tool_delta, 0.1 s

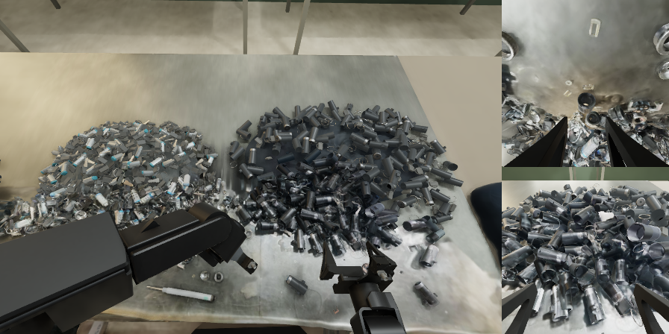R 238 549 80, -1 38 93, 100 0 1, 99. L -81 599 109, -27 94 20, -61 0 -79, 39. Camera 646, 2 89 46, 100 -2 0

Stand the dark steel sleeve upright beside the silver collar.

L501500504500500500501
